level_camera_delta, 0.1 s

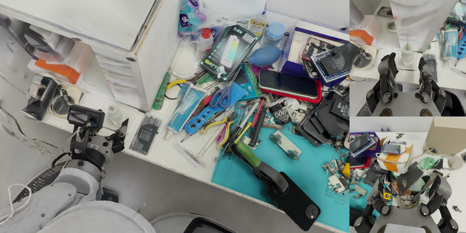R 560 566 135, 22 62 75, 95 2 -30, 121. L -156 667 220, 23 43 88, 97 -1 -24, 56. Camera 725, -1 95 33, 100 1 0

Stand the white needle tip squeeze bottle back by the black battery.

L494492479499500500501
